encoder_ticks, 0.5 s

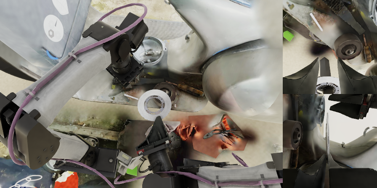R joints 102 70 13 34 74 -73, 128 -7 149, 89 45 -10, 5 13 99, 4. L joints -26 88 77 -71 -8 -77, 256 89 149, 20 5 -98, 77 -63 12, 32. Camera -14 -10 736, 36 10 -93, 13 -99 -6
3213,2842,2200,2434,2895,1215,4,1747,3047,2929,1243,1961,1172,32

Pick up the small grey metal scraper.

3244,2854,2202,2373,2942,1314,0,1822,3080,2805,1327,2023,1069,27
